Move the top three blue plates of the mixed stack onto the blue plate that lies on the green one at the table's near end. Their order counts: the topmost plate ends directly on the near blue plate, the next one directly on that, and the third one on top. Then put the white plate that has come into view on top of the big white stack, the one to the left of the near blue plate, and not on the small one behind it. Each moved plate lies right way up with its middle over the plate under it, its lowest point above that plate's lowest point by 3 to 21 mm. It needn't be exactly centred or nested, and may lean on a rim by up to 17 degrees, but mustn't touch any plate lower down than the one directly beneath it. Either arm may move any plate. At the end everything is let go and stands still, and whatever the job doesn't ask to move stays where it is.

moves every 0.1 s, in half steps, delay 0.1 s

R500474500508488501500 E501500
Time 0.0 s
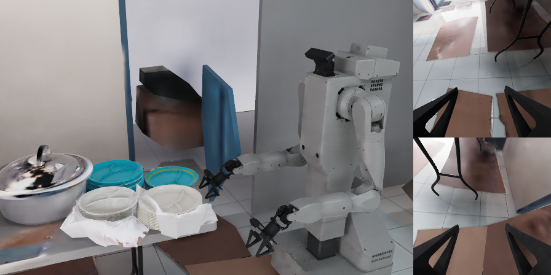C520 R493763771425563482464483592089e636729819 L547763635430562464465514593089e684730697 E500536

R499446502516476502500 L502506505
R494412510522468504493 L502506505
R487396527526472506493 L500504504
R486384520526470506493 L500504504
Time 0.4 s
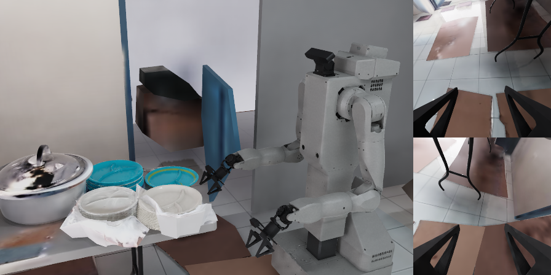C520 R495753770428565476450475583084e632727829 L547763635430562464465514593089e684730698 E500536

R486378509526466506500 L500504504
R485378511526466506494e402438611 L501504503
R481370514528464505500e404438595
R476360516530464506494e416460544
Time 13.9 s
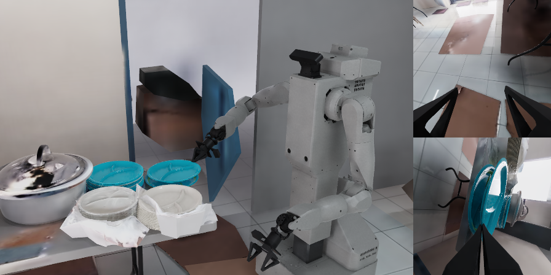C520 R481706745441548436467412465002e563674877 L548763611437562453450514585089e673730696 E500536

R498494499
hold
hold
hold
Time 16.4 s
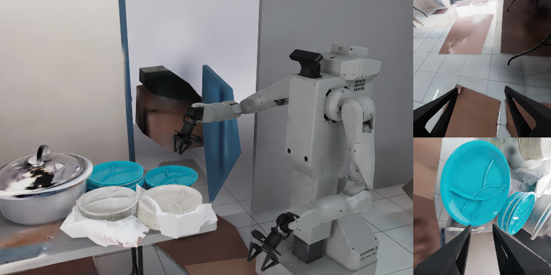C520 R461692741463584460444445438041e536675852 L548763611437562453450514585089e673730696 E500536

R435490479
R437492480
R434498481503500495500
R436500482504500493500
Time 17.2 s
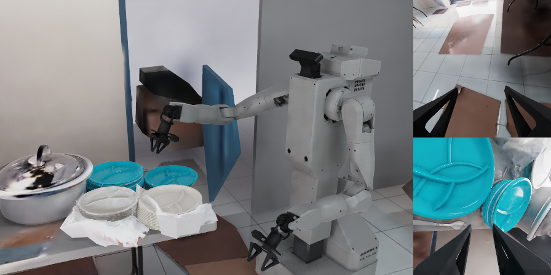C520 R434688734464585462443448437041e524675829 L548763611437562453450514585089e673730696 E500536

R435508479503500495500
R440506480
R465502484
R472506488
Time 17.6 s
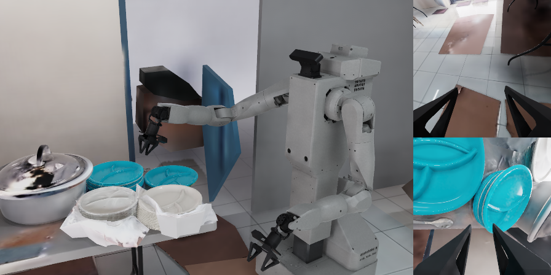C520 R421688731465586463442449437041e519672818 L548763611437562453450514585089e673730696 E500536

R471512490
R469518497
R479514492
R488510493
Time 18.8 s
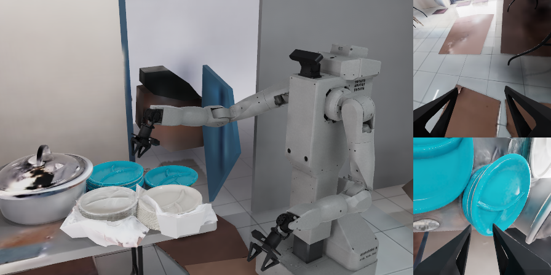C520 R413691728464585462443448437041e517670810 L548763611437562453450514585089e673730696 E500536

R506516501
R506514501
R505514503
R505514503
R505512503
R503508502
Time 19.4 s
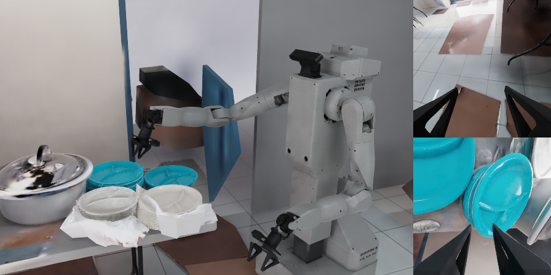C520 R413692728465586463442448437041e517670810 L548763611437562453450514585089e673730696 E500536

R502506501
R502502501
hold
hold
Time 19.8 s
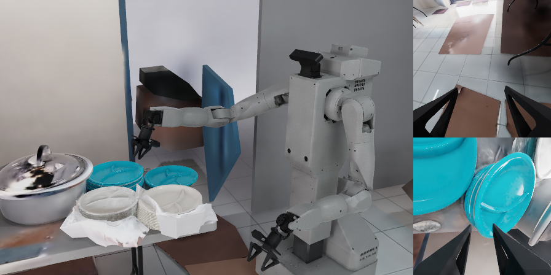C520 R413693728465586463442449436041e517671810 L548763611437562453450514585089e673730696 E500536

hold
R502524501
R506550501
R509558501
R506554501
R506524506500500500495
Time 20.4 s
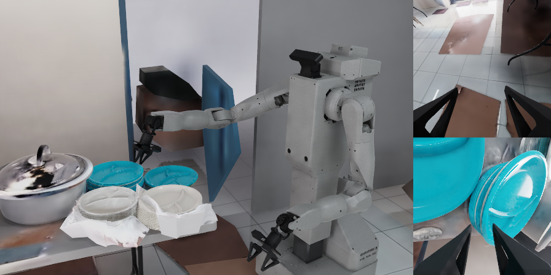C520 R415701728466587463442450436041e519673811 L548763611437562453450514585089e673730696 E500536

R508504510500500500495
R508496510500500500482
R501494510500500500486
R495492504500502500480
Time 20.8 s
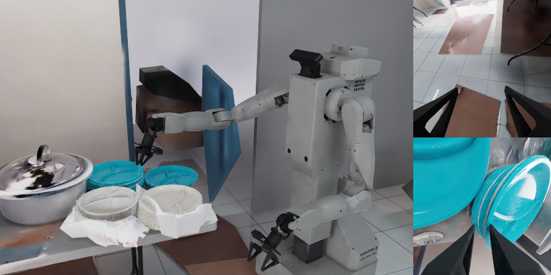C520 R416702728466586462443449436024e520675812 L548763611437562453450514585089e673730696 E500536

R490490497500502500487
R491494499501500498486
R490500505501500498494
R492494505498500503500
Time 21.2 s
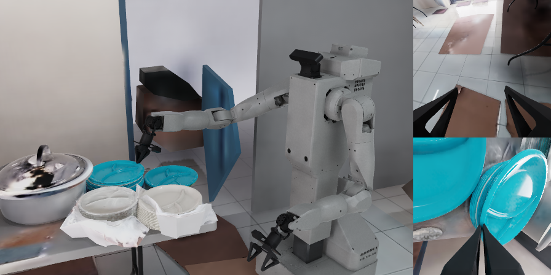C520 R414700729465586463442449436004e519674812 L548763611437562453450514585089e673730696 E500536

R493486507494500506500
R500482512483500516500
R503474518477502523496
R511476528474502524497
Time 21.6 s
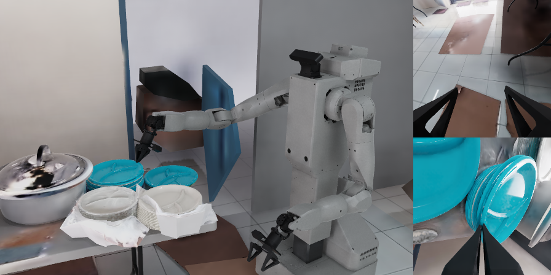C520 R414698728460580456447440440003e521675816 L549763611437562453450514585089e673730696 E500536

R516480531474502524497
R523478531473500525497
R529480534474500524498
R542490528479500520498
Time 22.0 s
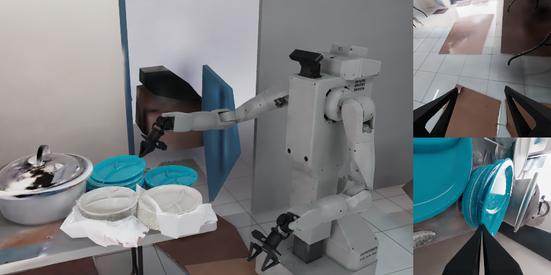C520 R417694733448562442459422453002e529681831 L549763611437562453450514585089e673730696 E500536

R536494517488502512498
R546494509489500510498
R530484504490500508498
R546488505493498508498
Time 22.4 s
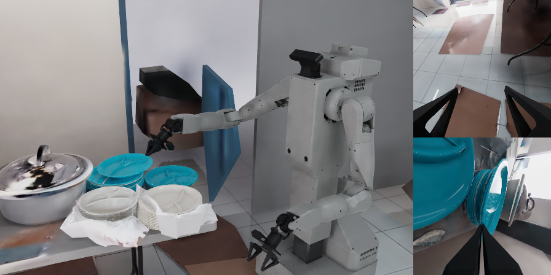C520 R425693736443552437465415461002e536683842 L548763611437562453450514585089e673730696 E500536

R557492514494502506498
R564480511492500509498
R567490513
R573498512
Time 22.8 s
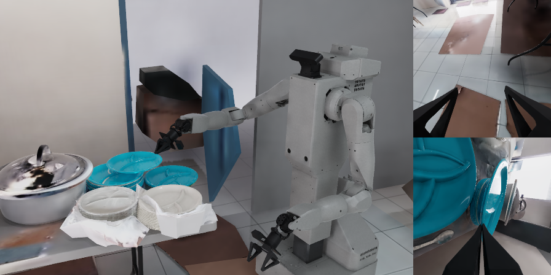C520 R437692738441548436468412464002e542683851 L548763611437562453450514585089e673730696 E500536

R566488510
R564484511
R565488512
R566492510
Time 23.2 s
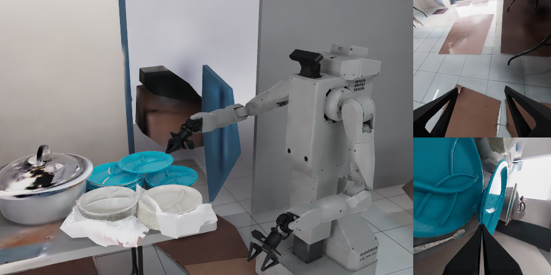C520 R450692740441548436468412464002e548681861 L548763611437562453450514585089e673730696 E500536

R569496509
R569496509
R565492509
R566504507
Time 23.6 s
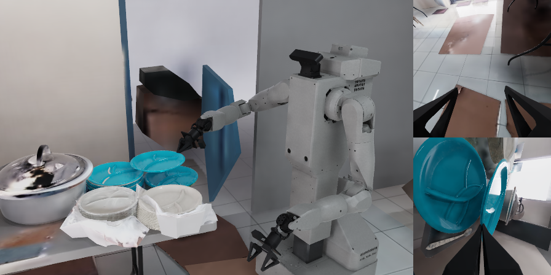C520 R464692742441548436467412464002e554677869 L548763611437562453450514585089e673730696 E500536

R565514509
R560518509
R539512505
R521518501
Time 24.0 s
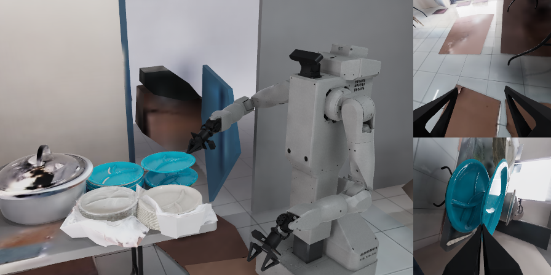C520 R476695744441549435467413464002e559673875 L548763611437562453450514585089e673730696 E500536

R507512500
R507514500
R507514500
R505510499
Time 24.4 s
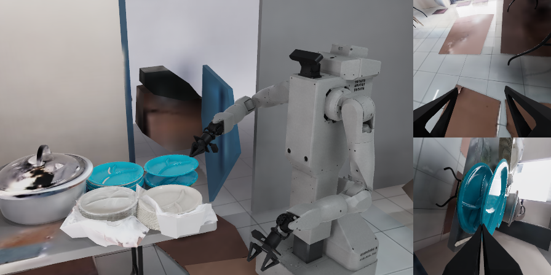C520 R479700745441549436467413464002e562674876 L548763611437562453450514585089e673730696 E500536

R504506498
R501500498
R500500500
R501504498
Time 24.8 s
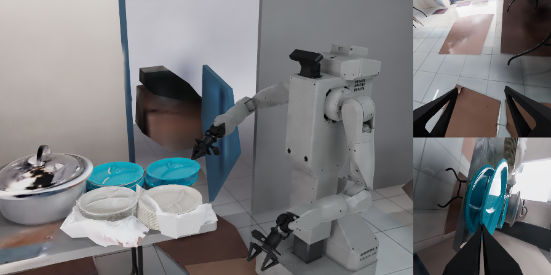C520 R481703745441549436467413464002e563674877 L548763611437562453450514585089e673730696 E500536

R501500498
R498494499
R494488499
R492486498
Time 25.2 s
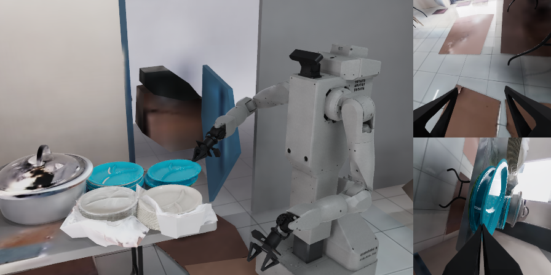C520 R482705745442550436466413463002e564675877 L548763611437562453450514585089e673730696 E500536

R493484496
R493484496
R495488497
R498492499
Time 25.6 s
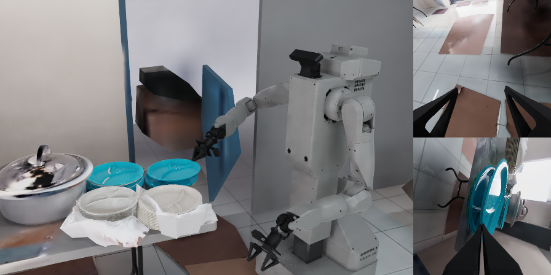C520 R481704745441548435468412464002e564675877 L548763611437562453450514585089e673730696 E500536

R500496500
hold
hold
hold
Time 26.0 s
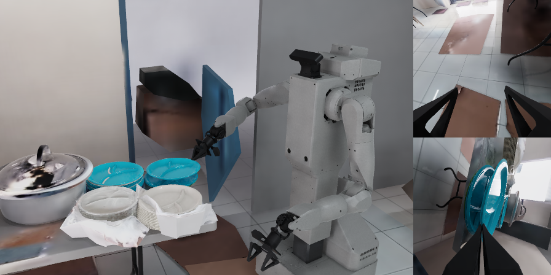C520 R481703745441547435468412465002e563675877 L548763611437562453450514585089e673730696 E500536

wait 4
R490518501502500497498
R480536502506500494498
R478536498507500492498
R484528492507500492498
R489510491
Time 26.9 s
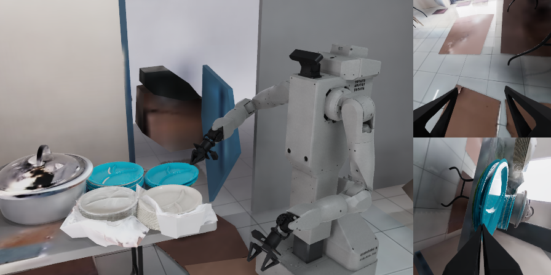C520 R478710745442552437465415461002e562677875 L548763611437562453450514585089e673730696 E500536

R496508495505500496498
R498502499511500490514
R498498496517500484512
R496488500521500480523
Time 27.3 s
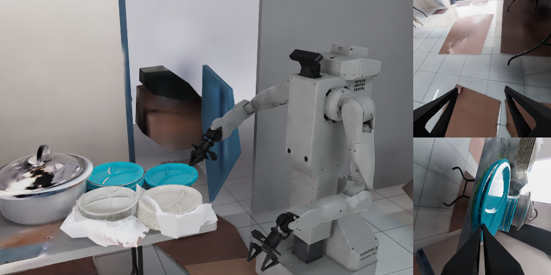C520 R478710744445558440462418457008e560678872 L548763611437562453450514585089e673730696 E500536

R496482502523500477515
R499476506523502477522
R500472507523502477515
R501460505521500480508
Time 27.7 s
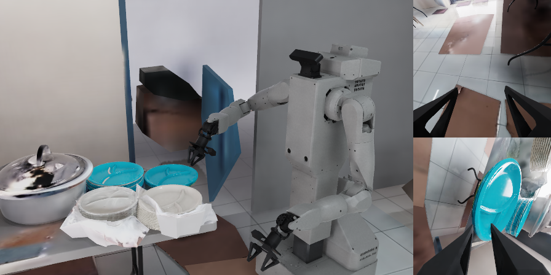C520 R478708744455575451450434444036e552676868 L548763611437562453450514585089e673730696 E500536

R496446502519500484500
R469446493511500490500
R444454485503500495500
R451472484
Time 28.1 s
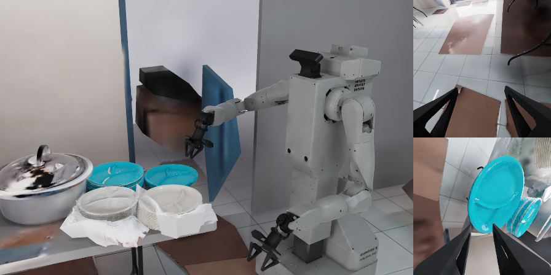C520 R475698745461583460445445438040e544674862 L548763611437562453450514585089e673730696 E500536

R454486484
R447492484503498495500
R440492482504500493500
R435484479
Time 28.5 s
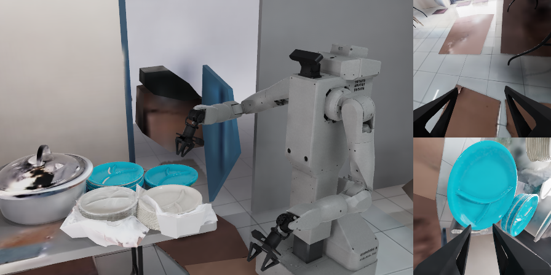C520 R464695742463584461443446437040e538676853 L548763611437562453450514585089e673730696 E500536

R431484479
R437490480
R440498480503500495500
R437498480503500495500
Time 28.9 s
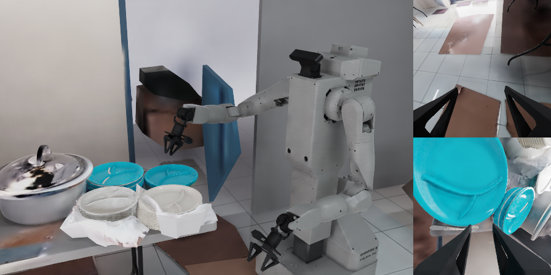C520 R450692738463584461443446438040e532677843 L548763611437562453450514585089e673730696 E500536

R438494479
R437494480
R434500481503498495500
R437502480503498495500
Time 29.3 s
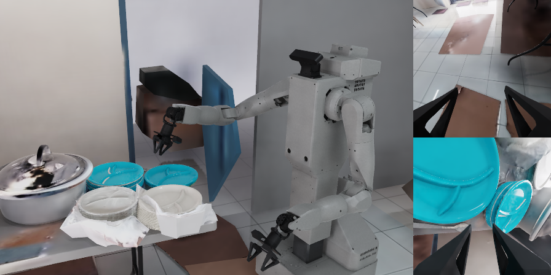C520 R437691735464585462443447437040e526676832 L548763611437562453450514585089e673730696 E500536

R439500477
R436502478
R441504478502500497500
R466504486
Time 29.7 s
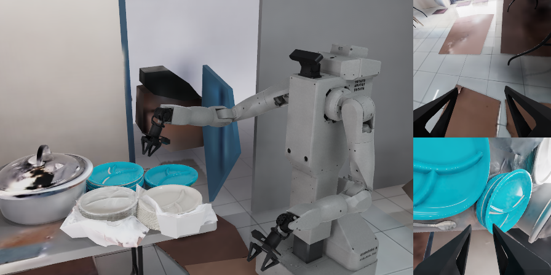C520 R423691732465586463442449437040e521674821 L548763611437562453450514585089e673730696 E500536

R475504487
R472508488
R468514495
R478510489
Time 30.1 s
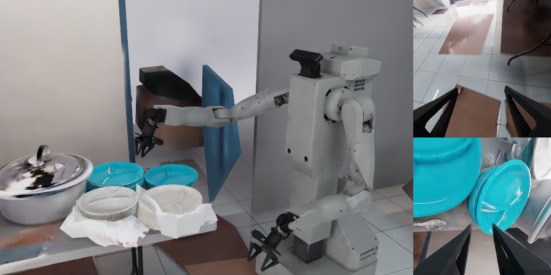C520 R416691730465586463442449437040e518672814 L548763611437562453450514585089e673730696 E500536

R489506491
R499512495
R503520499
R503526502
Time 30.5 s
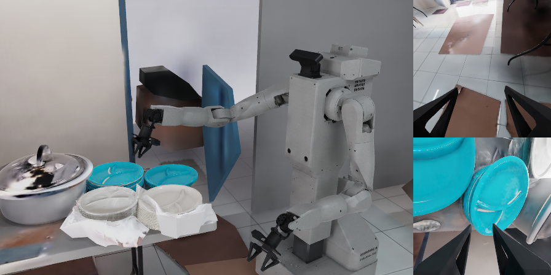C520 R413691728464585462442448437040e517671810 L548763611437562453450514585089e673730696 E500536

R504526500
R506528501
R507528500
R506522501
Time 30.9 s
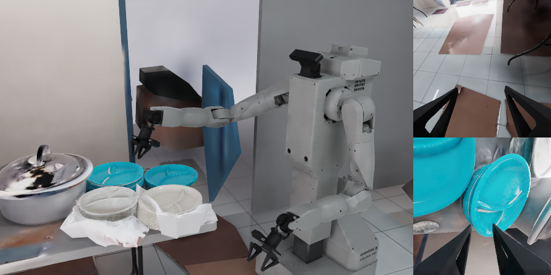C520 R413693728464585462442448437040e518671810 L548763611437562453450514585089e673730696 E500536

R506514501
R506510501
R506510501
R504508500
R504508500
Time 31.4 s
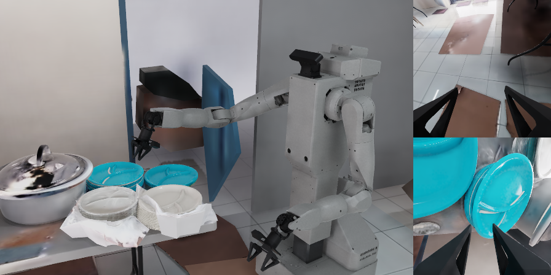C520 R413694728464586462442448437040e518672810 L548763611437562453450514585089e673730696 E500536

R502506501
hold
hold
hold
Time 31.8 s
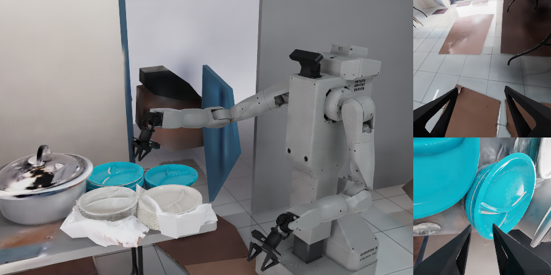C520 R413695728465586463442449436040e518672810 L548763611437562453450514585089e673730696 E500536

hold
R503522502
R509546505
R509556505
R506554506
R505524508502500501495
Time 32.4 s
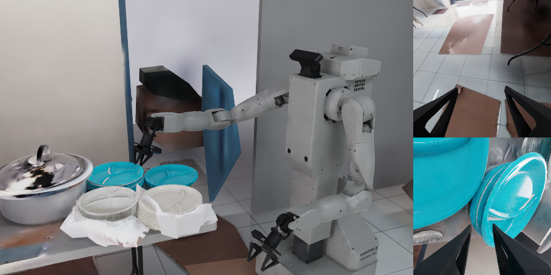C520 R415705729466587463442450436040e520675811 L548763611437562453450514585089e673730696 E500536

R508504514502500501495
R508496514501500498482
R502494513500502500486
R492492505500502500480
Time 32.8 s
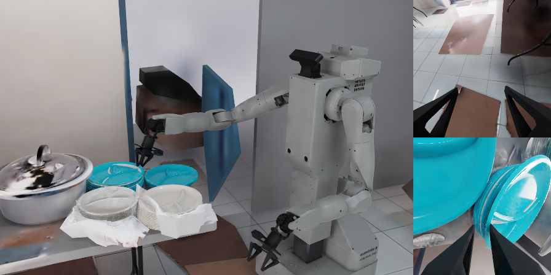C520 R416704728466586462443449435024e520676812 L548763611437562453450514585089e673730696 E500536

R488494500500502500487
R490496501501502498486
R492500505501500498494
R494494506498500503500
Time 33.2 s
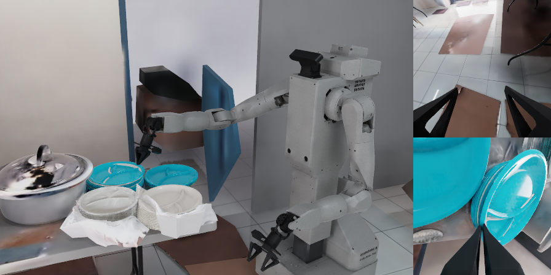C520 R414702729465586462442449436004e520675812 L548763611437562453450514585089e673730696 E500536

R493488512494502506500
R499484513484500514500
R502476520477502523496
R510474530473502526497
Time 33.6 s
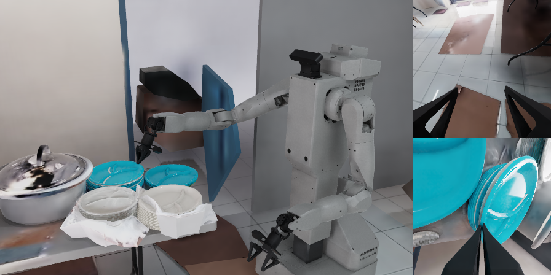C520 R414700728460580456447441440003e521676816 L549763611437562453450514585089e673730696 E500536

R517480534474502524497
R520480536474502524497
R526478535474502524497
R542488528480500521498
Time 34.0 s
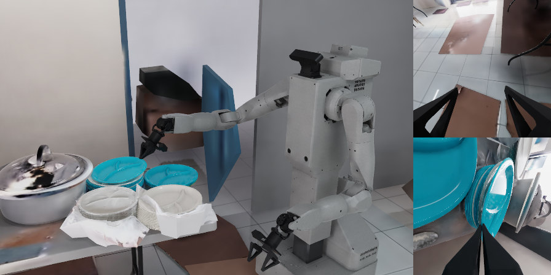C520 R418696733448562442458422453002e529682831 L549763611437562453450514585089e673730696 E500536

R536494517488500512498
R543496510489500510498
R526484507489502510498
R524488503493500507498
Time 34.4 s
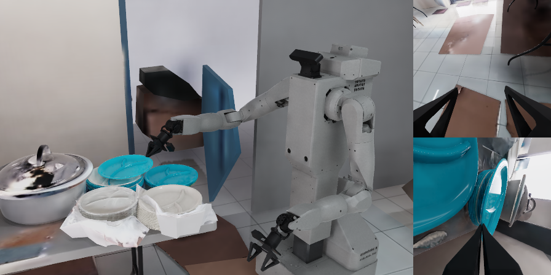C520 R426694736442552437465415461002e537684842 L548763611437562453450514585089e673730696 E500536

R539496510495500504498
R555482513494502506498
R572480513494500506498
R547492512
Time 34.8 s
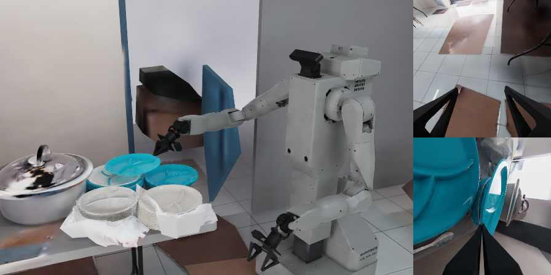C520 R435693737441549435467413464002e542685849 L548763611437562453450514585089e673730696 E500536

R548494510
R555490513
R572480509
R546488509
